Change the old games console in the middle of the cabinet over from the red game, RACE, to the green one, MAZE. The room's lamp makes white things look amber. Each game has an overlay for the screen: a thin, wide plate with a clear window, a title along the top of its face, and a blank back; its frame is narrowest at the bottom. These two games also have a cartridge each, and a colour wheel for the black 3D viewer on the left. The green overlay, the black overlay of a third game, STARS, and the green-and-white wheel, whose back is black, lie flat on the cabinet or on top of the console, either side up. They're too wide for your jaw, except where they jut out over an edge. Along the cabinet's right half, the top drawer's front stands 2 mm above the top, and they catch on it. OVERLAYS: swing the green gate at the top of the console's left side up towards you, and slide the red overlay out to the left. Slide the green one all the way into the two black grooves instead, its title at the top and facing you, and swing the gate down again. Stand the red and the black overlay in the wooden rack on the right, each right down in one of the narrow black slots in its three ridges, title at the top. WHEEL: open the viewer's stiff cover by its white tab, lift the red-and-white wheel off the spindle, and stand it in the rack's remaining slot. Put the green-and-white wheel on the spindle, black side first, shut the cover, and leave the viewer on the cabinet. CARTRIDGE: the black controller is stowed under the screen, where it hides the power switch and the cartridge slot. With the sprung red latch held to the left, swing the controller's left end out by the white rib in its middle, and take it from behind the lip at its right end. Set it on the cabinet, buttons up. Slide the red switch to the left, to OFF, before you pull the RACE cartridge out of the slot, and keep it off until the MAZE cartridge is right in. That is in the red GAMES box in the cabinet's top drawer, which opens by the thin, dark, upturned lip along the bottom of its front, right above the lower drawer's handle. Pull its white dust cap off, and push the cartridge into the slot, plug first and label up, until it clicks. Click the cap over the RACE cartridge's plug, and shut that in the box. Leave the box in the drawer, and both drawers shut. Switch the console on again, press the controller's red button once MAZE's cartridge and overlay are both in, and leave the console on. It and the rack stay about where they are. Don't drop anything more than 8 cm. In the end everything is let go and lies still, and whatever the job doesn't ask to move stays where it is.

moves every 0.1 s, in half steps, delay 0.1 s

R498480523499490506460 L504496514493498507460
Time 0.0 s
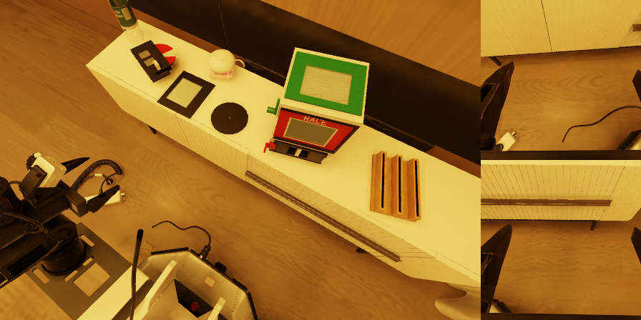C567 R555617204548545575584500446101 L420622292548551571581507441101

R495462544496480512460 L510488529486498514460
R495454554496476515460 L512484536482498517460
R493460558494476516463 L517484537484500515469
R491464563493474514475 L518486538484500515481
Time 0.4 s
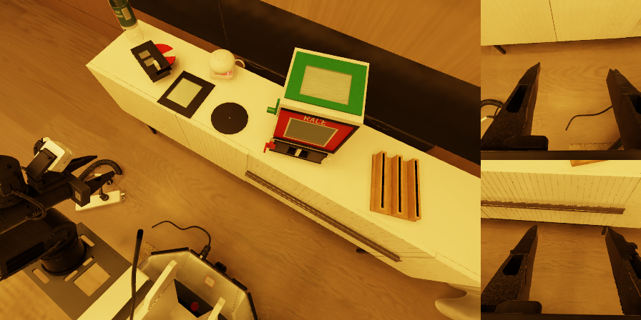C567 R555610211537548579589505455048 L421621297541561567581508443049

R491466566491474515490 L516488542483498518494
R490482543493482512500 L515490526489502509500
R491484544494484509500 L519492533489502509500
R492478553493484507500 L521492543487502513500
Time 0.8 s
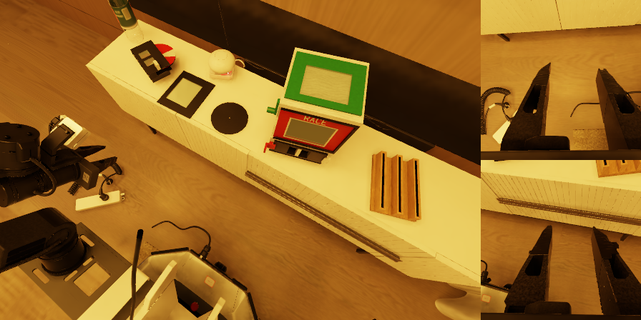C567 R554603222520554582594511469031 L423619304533573560581511442037

R495468568492482506500 L526490557486500514500
R489482545493486504500 L515492541492498510500
R472488552494478509500 L519500543492500510500
R471486562493478507500 L524506554487500513500
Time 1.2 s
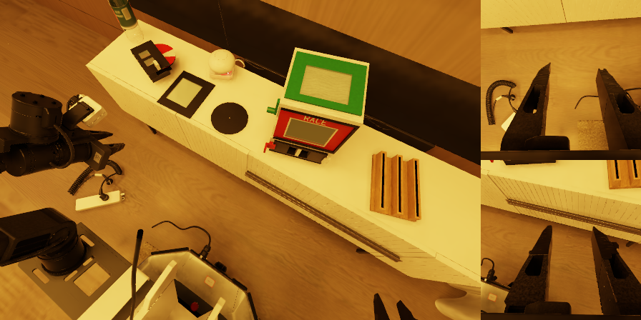C567 R553599232512557581596513476031 L426619312526580554581513442037

R482480574492482506500 L530508567484500515500
R475484574492480506500 L531508568487500513500
R479488574491484504500 L529510569491500511500
R478488575492482503500 L529512569489500509500
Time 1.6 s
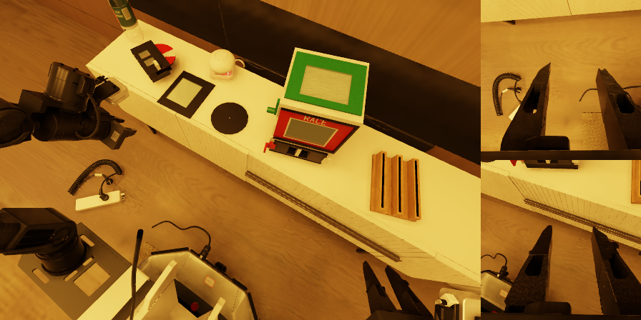C567 R550593246503560580598515486031 L432621325517587546580515441037

R483496547494488502500 L520506544494500506500
R484498549494492499500 L521508543496500505500
R481494558494490499500 L525510553494500506500
R478486575497486499500 L532518567494500506500
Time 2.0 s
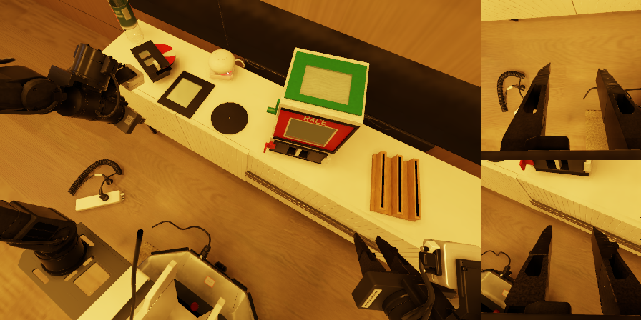C567 R548591257498562578599514491031 L435623334512590542580517442037

R476494576496488498500 L530520567493500504500
R477496578496490498500 L530520567
R474498577496490498500 L530520567497500502500
R477500578498490497500 L531522566
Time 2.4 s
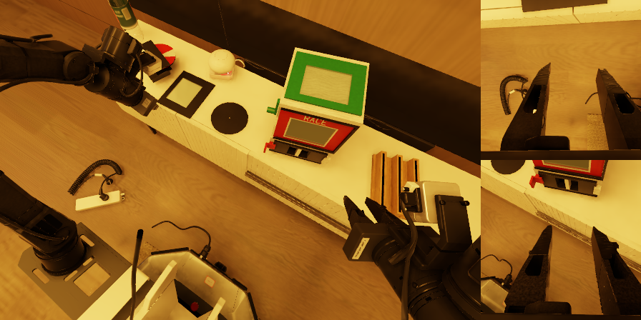C567 R545588272495563578599512497031 L440627347509592539580517442037

R474502577498492497500 L531524566
R474504577499494498500 L531524566499500498500
R474506577502494496500 L530524564499498496500
R474508577501494494500 L531524566
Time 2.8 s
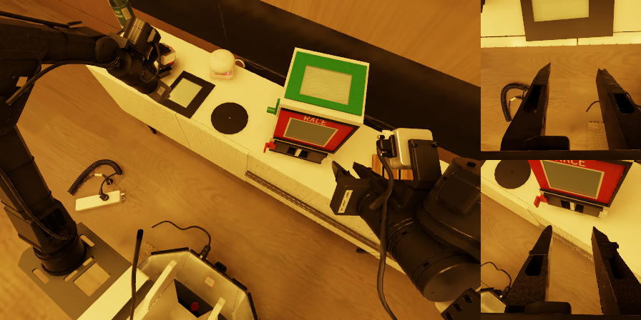C567 R543587284494562578600510500031 L445631357509592538580516442037

R474508577502494496500 L530526564502498496500
R475508579504496495500 L530528564503498493500
R476512576506498494500 L530528564503498491500
R474512577507498496500 L528528563504496492500
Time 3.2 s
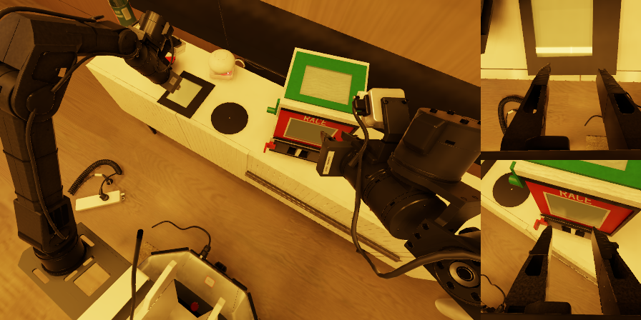C567 R540587299496559580600506501031 L450636369511591539581514444037

R479512548 L519518540504498495500
R480512549504500495500 L519518540504500492500
R479510562507500493500 L525522553505498489500
R476506576511502495500 L527528566507496488500
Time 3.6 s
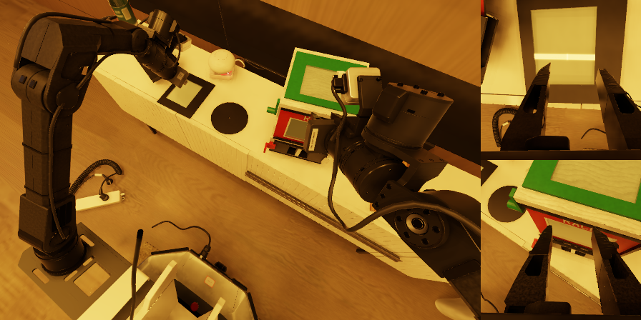C567 R538588312499555584600501500031 L454641380515590542583512446037

R471518576510502493500 L528536563506498487500
R470522578512504492500 L526534562507498486500
R470522570511504495500 L524530558508496487500
R473520546508502497500 L519520540506498491500
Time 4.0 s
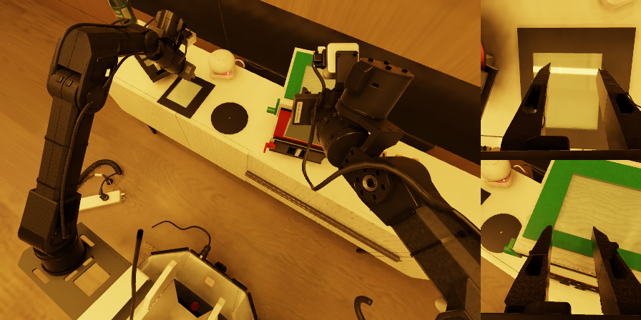C567 R535589326505547588600497496031 L458648391520587545586507449037

R479516538507502496500 L517516532506500491500
R481512537507502496500 L517512532505500489500
R483506535508502497500 L514512532506498491500
R483508528506502498500 L509514525504498492500
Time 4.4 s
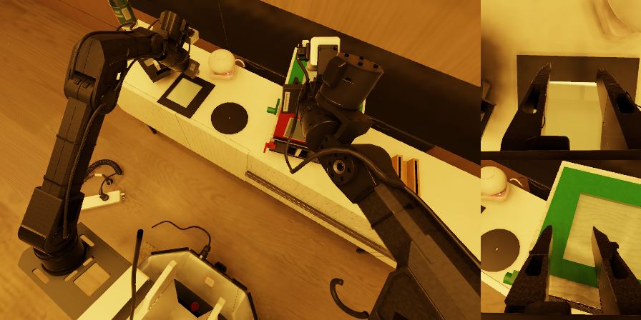C567 R533591333509542590600494493031 L460651397524584548587504450037

R484510523504502499500 L510512519503500493500
R485508517504500499500 L509508518504500495500
R487504516503500498500 L510506515504500495500
R488502515503500498500 L509506513
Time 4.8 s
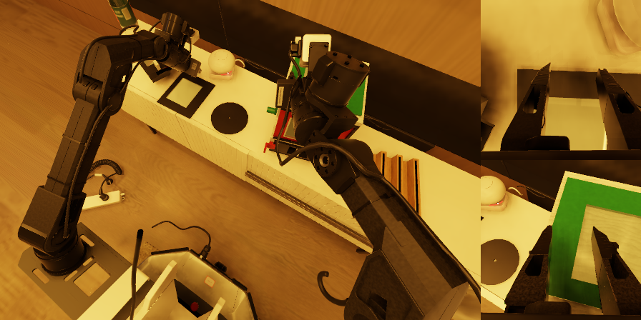C567 R532592337511539591599494491031 L461653400526583550587502451037

R488502515504500499500 L510506515504500495500
R487506513503500498500 L509506513504500495500
R491504508 L507504507
R491500504 L505502504
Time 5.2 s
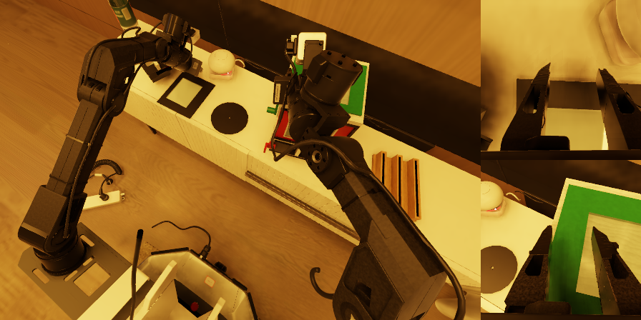C567 R531593340513537592599492490031 L462654402527582551587501451037

R493498500 L507498503
R494496499 L506498501
R493498497 L506498501
R493496497 L506500501
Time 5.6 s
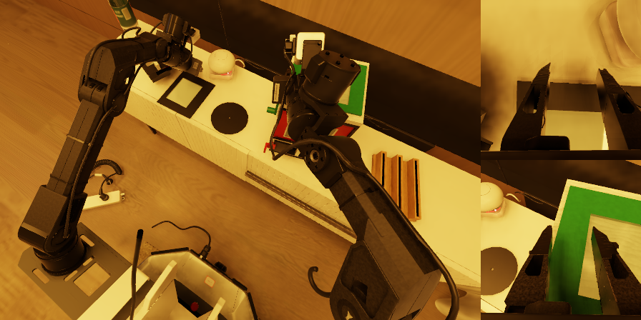C567 R531593340513537592599493489031 L462654402528581551587501451037

R494496499 L506500501
R493498500 L506500501
R494498499 L504500499
R493498497 L504500499
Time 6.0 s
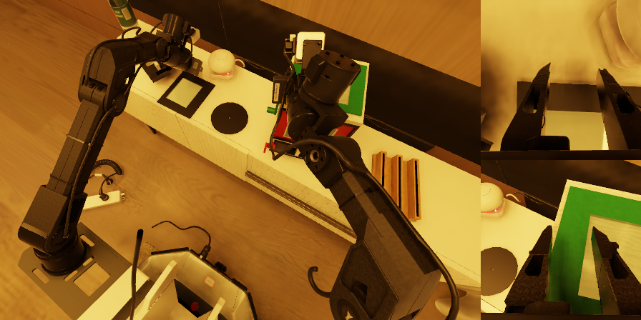C567 R531593340513537592599493489031 L462654402528581551587501451037

R493498497 L504500499
R493498497 L506498501
R494498499 L506498501
R493498500 L506498501
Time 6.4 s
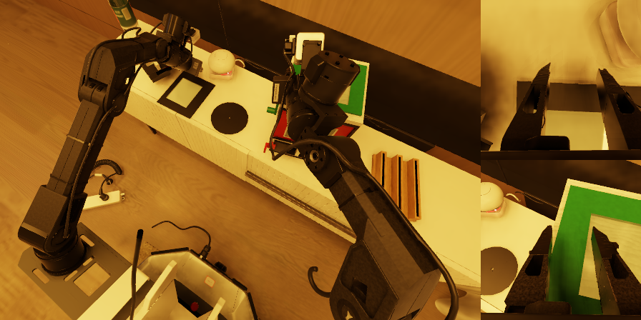C567 R531593340513537592599493489031 L462654402528581551587501451037

R494498499 L504500499
R494496499 L504500499
R493498497 L504500499
R493498497 L506498501
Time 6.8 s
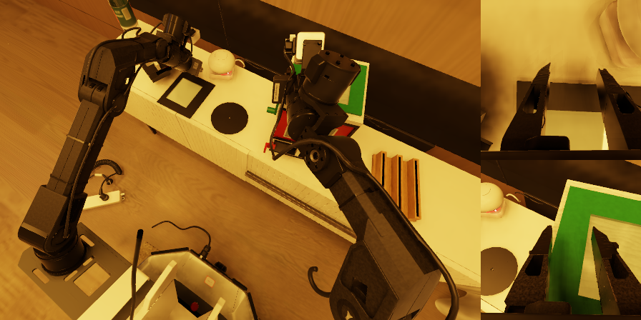C567 R531593340513537592599493489031 L462654402527581551587501451037

R494498499 L506498501
R494498499 L506498501
R494496499 L504500499
R494496499 L504500499
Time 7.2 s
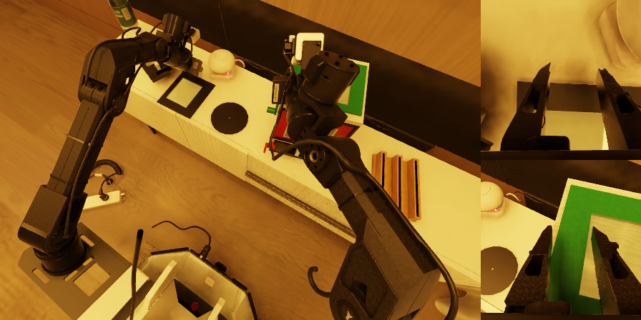C567 R531593340513537592599493489031 L462654402528581551587501451037

R494496499 L504500499
R494496499 L506498501
R493498497 L506498501
R493498497 L506498501
R494498499 L506498501
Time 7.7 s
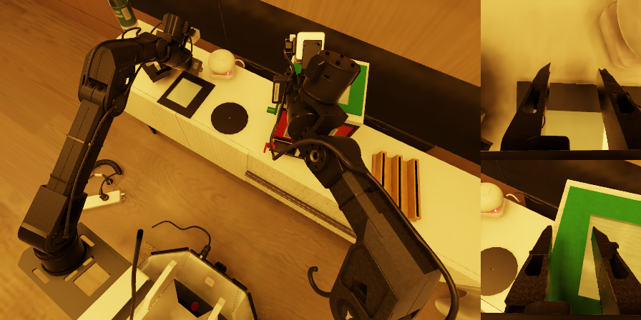C567 R531593340513537592599493489031 L462654402528581551587501451037

R494498499 L506498501
R494498499 L506498501
R494496499 L506500501
R494496499 L504500499
R487508499 L508520497
R478520500500496500500 L511540495499502498500
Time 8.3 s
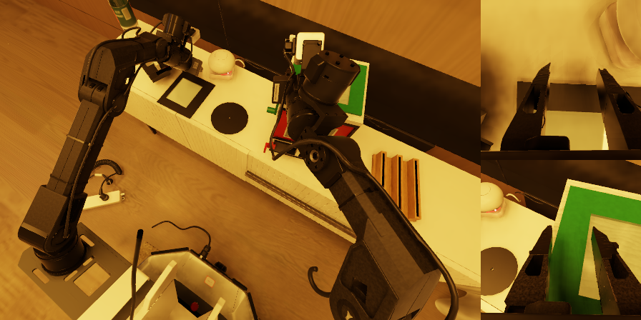C567 R531593340513536592599493489031 L462654402528581552587501451037

R483528499 L512552492
R494528499 L512558492
R514516493 L510538493
R500500500500500500500 L500500500500500500500
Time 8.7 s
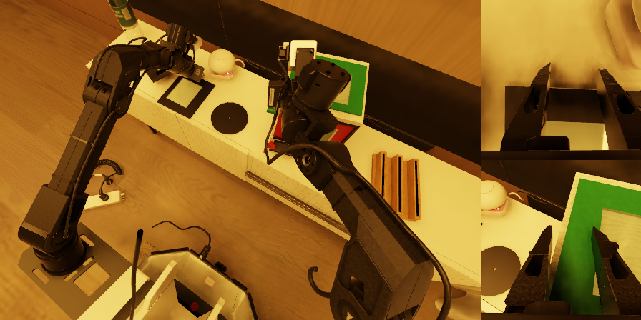C567 R529596340510535593599494491031 L462660402528581552587501451037

R500500500500500500500 L500500500
R493504500
R494504499 L503502498
R494502499 L503502498
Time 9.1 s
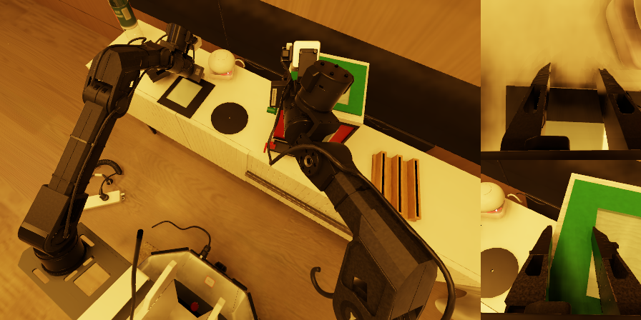C567 R530596340512535593599493490031 L462660402528581552587501451037

R494502499 L504500499
R493506497 L506506498
R493512497 L508510497499502498500
R510508493 L508516494
R524508489 L508520494499504498500
